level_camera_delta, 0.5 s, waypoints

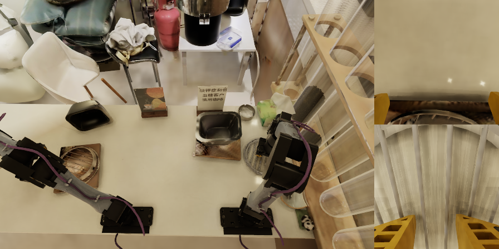R 321 889 372, -1 100 0, 93 0 -37, 35. L -632 847 319, 8 100 1, -9 0 100, 92. Camera 905, -2 86 52, 100 2 0

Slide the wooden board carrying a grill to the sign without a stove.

R500508501499500500501 L525515498500497485501
